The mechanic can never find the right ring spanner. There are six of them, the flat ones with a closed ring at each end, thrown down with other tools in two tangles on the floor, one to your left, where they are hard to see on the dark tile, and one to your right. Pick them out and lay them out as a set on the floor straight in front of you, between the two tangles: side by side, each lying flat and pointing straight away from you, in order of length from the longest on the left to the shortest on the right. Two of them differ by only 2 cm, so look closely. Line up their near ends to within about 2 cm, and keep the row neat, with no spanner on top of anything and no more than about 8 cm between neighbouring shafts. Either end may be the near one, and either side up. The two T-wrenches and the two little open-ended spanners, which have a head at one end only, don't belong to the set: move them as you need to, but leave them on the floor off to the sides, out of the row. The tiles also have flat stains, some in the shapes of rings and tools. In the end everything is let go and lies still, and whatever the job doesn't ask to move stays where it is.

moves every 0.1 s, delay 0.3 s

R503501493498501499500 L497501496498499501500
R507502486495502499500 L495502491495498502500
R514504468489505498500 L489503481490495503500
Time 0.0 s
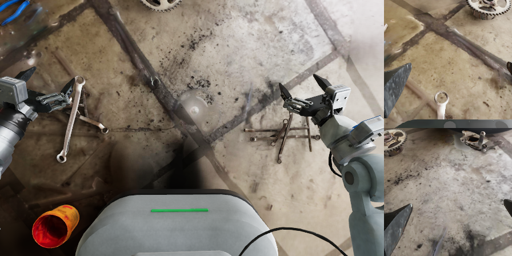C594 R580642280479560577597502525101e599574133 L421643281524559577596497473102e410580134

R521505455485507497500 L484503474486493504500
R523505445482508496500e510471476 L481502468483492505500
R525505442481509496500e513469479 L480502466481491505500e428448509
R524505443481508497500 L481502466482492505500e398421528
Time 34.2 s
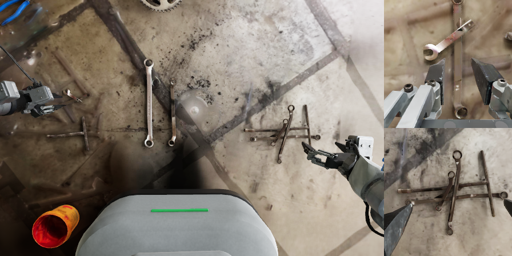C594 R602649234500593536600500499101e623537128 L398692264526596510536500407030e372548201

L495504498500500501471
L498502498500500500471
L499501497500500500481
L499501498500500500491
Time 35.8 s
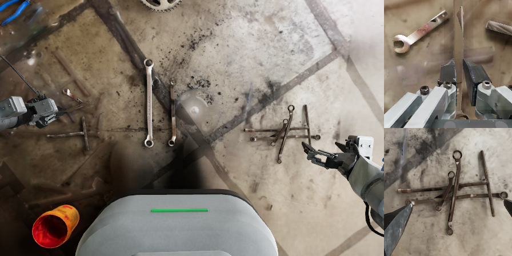C594 R602649234500593536600500499101e623537128 L399693254526596509536499407011e369545196

L507476500
L506487501
L503494504
L502497504
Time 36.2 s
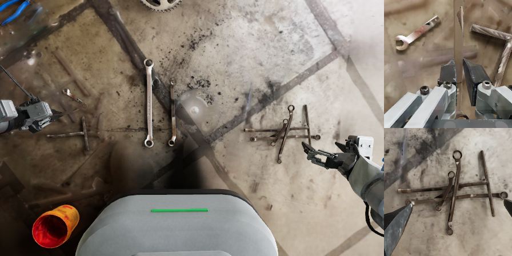C594 R602649234500593536600500499101e623537128 L400684252525596509536499407011e366540192

L502498503
L502498504
L502498504
L501498503
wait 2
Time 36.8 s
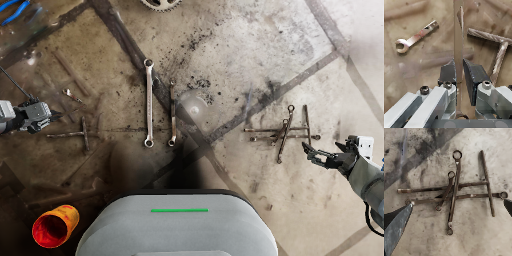C594 R602649234500593536600500499101e623537128 L401682253526596510536500407011e366539192

hold
L508500500500498500491
L515500499500496500491
L535500496500492500491
L550500493500488500491
L567499490500486498491
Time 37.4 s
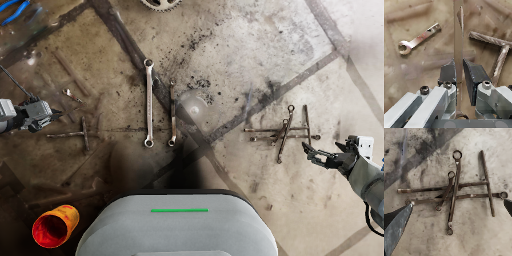C594 R602649234500593536600500499101e623537128 L403682253525596511539500408011e366540191

L569499489500484499491
L570499489500484499491
L571498489500484498491
L569498490500484498491
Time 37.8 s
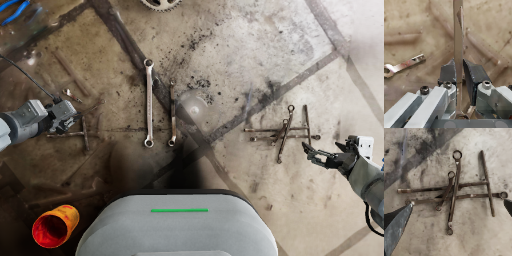C594 R602649234500593536600500499101e623537128 L424682252521596516559501419011e368545191

L569498490499484499491
L569498490499483499491
L569498491500483499491
L566499490500483499491
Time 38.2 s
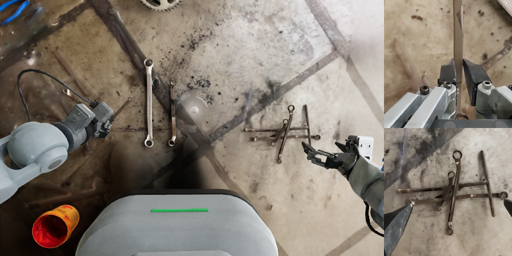C594 R602649234500593536600500499101e623537128 L450682250516596521577501436011e377560191

L566500490500483499491e548545498
L565500491500482499491e552540502
L564501491500483500491
L563502490499483500491
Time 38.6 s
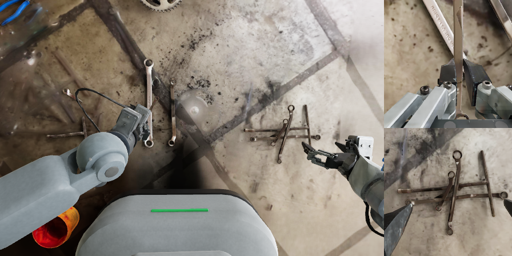C594 R602649234500593536600500499101e623537128 L478681248512596525591500458011e394580189

L562504489499483500491
L554510492500485500491e560521502
L548517492499486501491e555514503
L526530495499492502491
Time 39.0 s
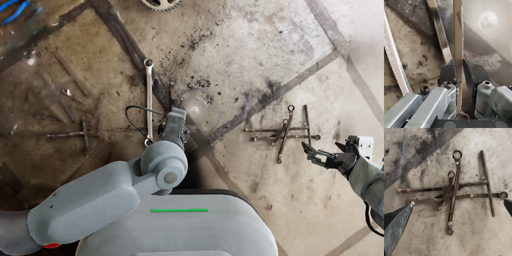C594 R602649234500593536600500499101e623537128 L504680246505596528598500482011e418594189

L512537496500497501491
L494536498
L497527498
L499515499
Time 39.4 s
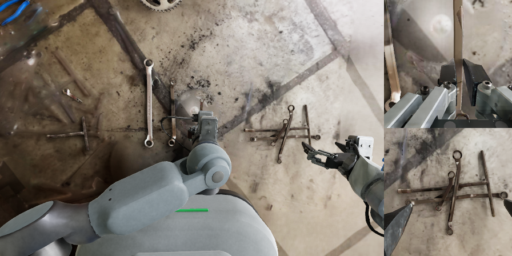C594 R602649234500593536600500499101e623537128 L518691244502596528600499495010e435599190

L498509500
L500503500500500501521e500499506
L500501500500500500521e499499506
L500501499500501500518
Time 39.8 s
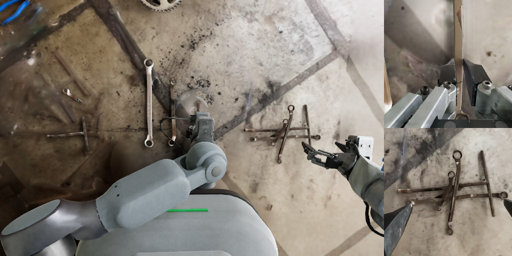C594 R602649234500593536600500499101e623537128 L518697244501596527600500496011e436599190

L499502498500501501505
L500501498
hold
hold
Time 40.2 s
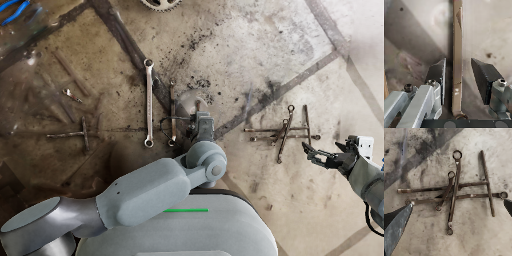C594 R602649234500593536600500499101e623537128 L518697244502596528600500495030e436599191

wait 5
R499501499 L500493500
R499503499500501500500 L500485500
R499507498499502500491e512491513 L499466500
R500510498499503500491e516488518 L496451501
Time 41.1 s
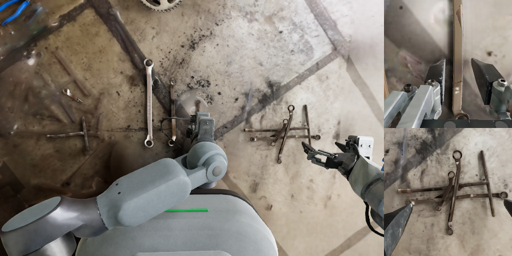C594 R602650234500593536600500499101e623537129 L517697244500596528600501495030e436599191

R502514495499503499485 L479451505
R500516494498503500490 L463457508
R500515496499503500485e511496517 L444473510501498499500
R501514497499504500490e514491521 L443481510
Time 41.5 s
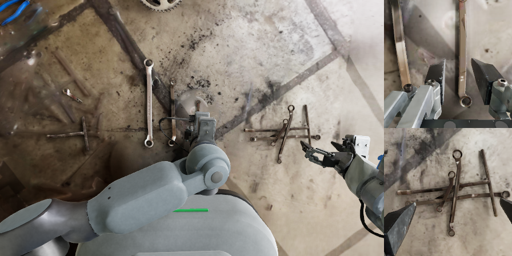C594 R602653233502593535600499496091e627535134 L514681244501596527600501494030e428597190

R501516494498503500485 L438487508
R500516495498503500490 L439486510
R501515497499503500485e506502513 L440486510
R500514497499504500490e507500514 L439487510500499499500
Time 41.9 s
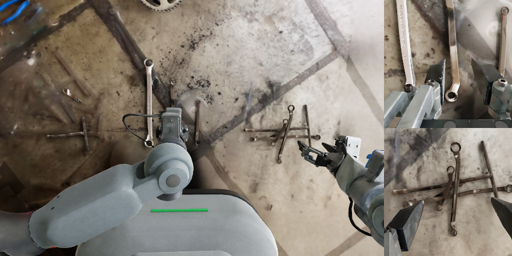C594 R601658232503594534600500491075e629534139 L489674247500596528600501496030e408590187

R502514495499503499485 L438487510
R500515495499503500490 L437487511
R500515496499504500485 L437488510500499500500
R501515497499504500490e500509506 L437488509
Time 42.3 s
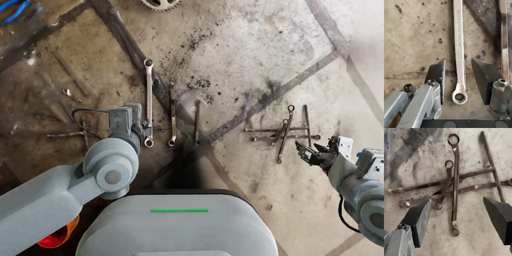C594 R601664230504595532599500486056e630537142 L460669250501596527600500496030e386574184

R500514497499503500486e501506508 L440488509
R502513497499503499490 L442489509501499500500
R501511497499503500489 L452491507
R500510497499502500494 L459493506
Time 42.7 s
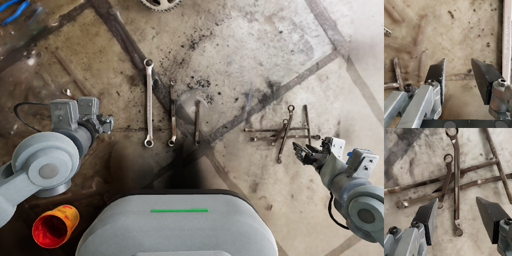C594 R600669229506595531598500482043e629541143 L438665252501596527600500497030e373558181

R501507498500501500495 L474496504
R501505498e502500505 L482497504
R502502499e503498505 L493499501e497491504
L497499501e498494504
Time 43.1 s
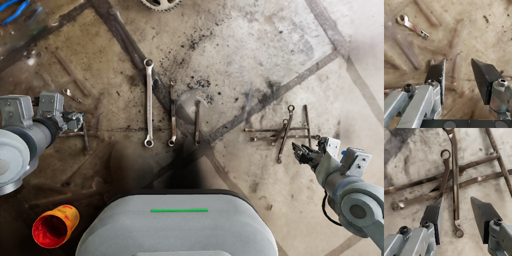C594 R600673228506595530598500480032e629543143 L421663254501596528600500497030e366545179

hold
hold
hold
R501508500
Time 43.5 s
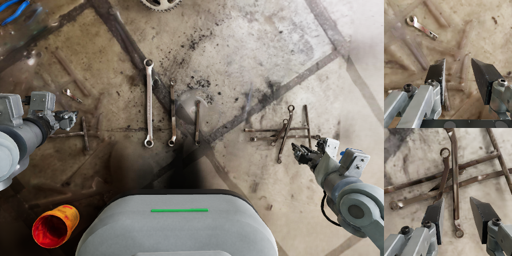C594 R600673228506595530598500480031e629543144 L420663254500596528600500498030e365542180

R501515499
R501527498
R501535498
R502529498
R503528498
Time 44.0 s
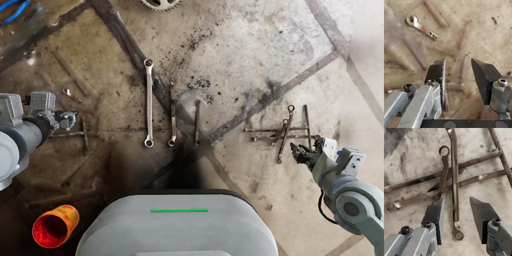C594 R601681228506595531598500480031e627548144 L420662255501596528600500498030e365542180

R502531500
R501528498
R502521499
R502512501
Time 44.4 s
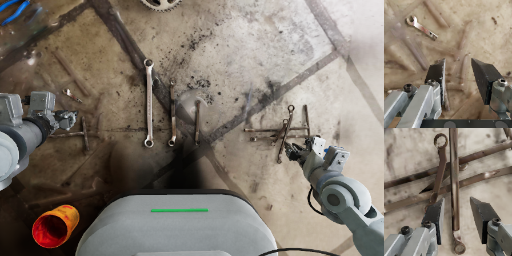C594 R601691228506595531598500480031e623555144 L420662255501596528600500498030e365542180

R500507499
R500502500500501500469
R499501501500501500469
R499500501500500500480
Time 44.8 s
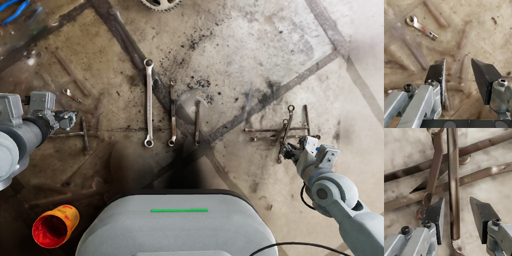C594 R601697228507595530598500479031e620560145 L420662255501596528600500498030e365542180

R500500501500500500490
R500500501500500500490
R500500500500500500489
R500497500
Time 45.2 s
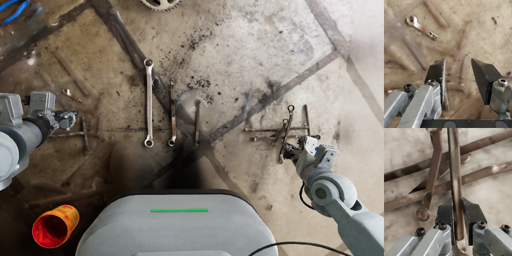C594 R601697227507595530598500479012e620560145 L420662255501596528600500498030e365542180

R500494500
R499485501
R498478502
R498472503
R497470503
R497474503
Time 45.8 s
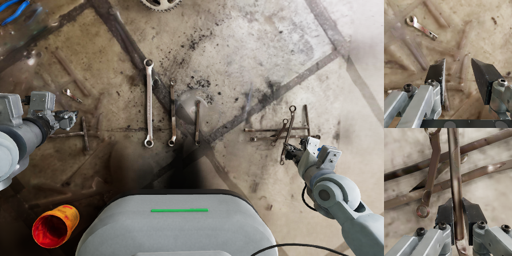C594 R602692227507595530598499478012e622557144 L420662255501596528600500498030e365542180

R497480502
R497489501
R498495501
R498498501
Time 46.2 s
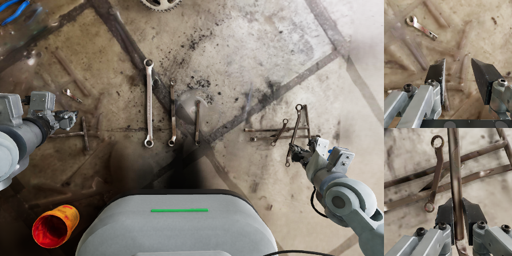C594 R602683227507595530598500479012e625551144 L420662255501596528600500498030e365542180

hold
R499499501
R499499501
hold
R493499502
R486500503
R466500508500498501490
R453499511499497501490
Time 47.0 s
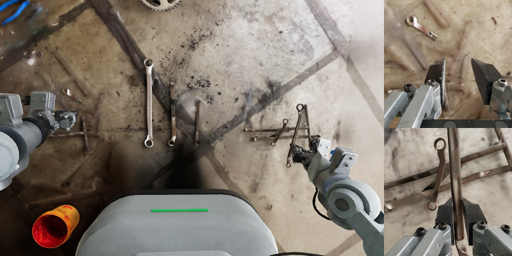C594 R601682228507595530598499479012e625551143 L420662255501596528600500498030e365542180

R441498514499497501490
R438498516500497501490
R435499516500497502490e481534516
R437499516499497501490e481533521
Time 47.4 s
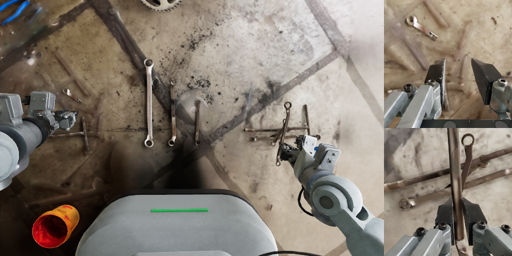C594 R583682231507596528598498482012e619561145 L420662255501596528600500498030e365542180

R437498516499497501490
R435498515500497502490
R436499515500497501490
R438500514499497501490e473530531
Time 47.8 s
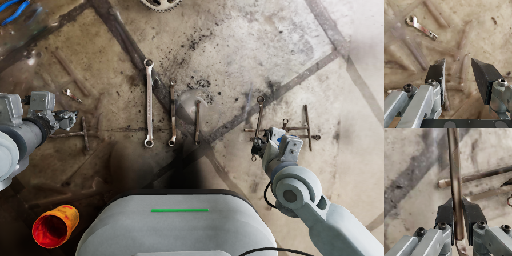C594 R558682236505596527599499485012e609575151 L420662255501596528600500498030e365542180

R438500514498497501490e475527537
R441500516499496500490
R439501515499496500490
R442503512499497500490
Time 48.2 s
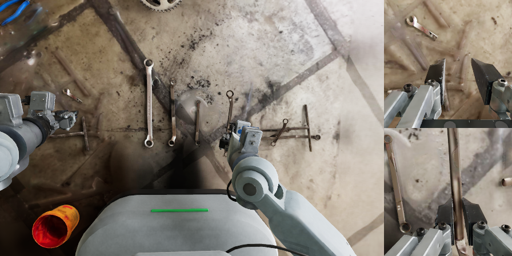C594 R537681240504597526599499488012e597586158 L420662255501596528600500498030e365542180

R450511511499498500490e471515535
R457518509499498500490e478510538
R478528507
R490535502
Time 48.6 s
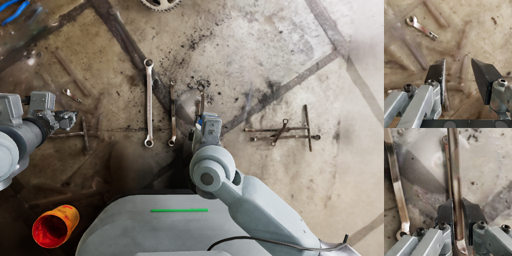C594 R512682244501597524600501492012e583595168 L420662255501596528600500498030e365542180

R502533498
R502524499e502499517
R500513500e505498518
R502507502
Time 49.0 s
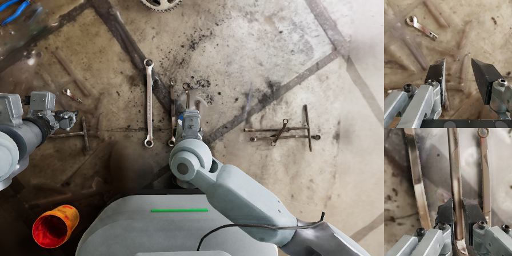C594 R507693245502597524600500493012e578597177 L420662255501596528600500498030e365542180

R500504501500499500519
R499502500500499500519
R500501500500500499517
R500502499499500499506
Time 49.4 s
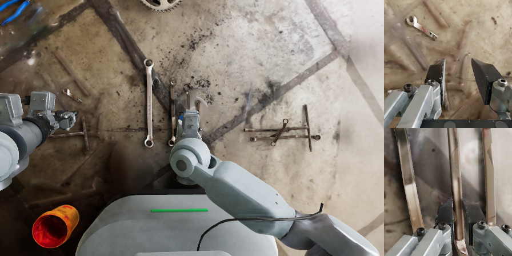C594 R507697246502597524600500493013e579596180 L420662255501596528600500498030e365542180

hold
hold
hold
hold
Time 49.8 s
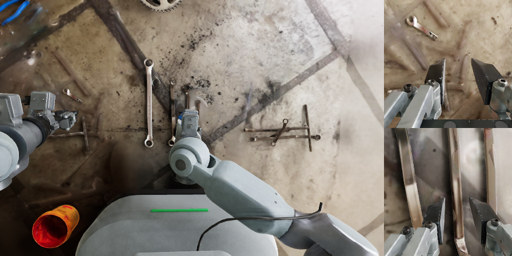C594 R507697246502597524600499493030e579597181 L420662255501596528600500498030e365542180

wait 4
R500492499
R500484499
R504465500
R509452500501501501500e521493496
R529457499503505501500e534487489
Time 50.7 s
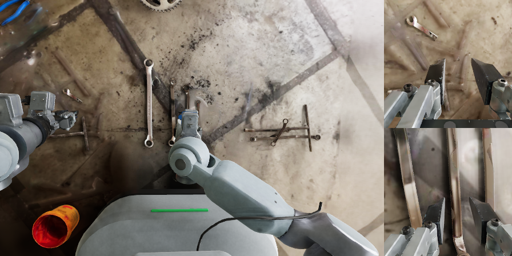C594 R508693245503597523600498494030e581596180 L420662255501596528600500498030e365542180

R547470496504508501500
R563484491503509500500
R562490491503509501500
R563493492503510500500
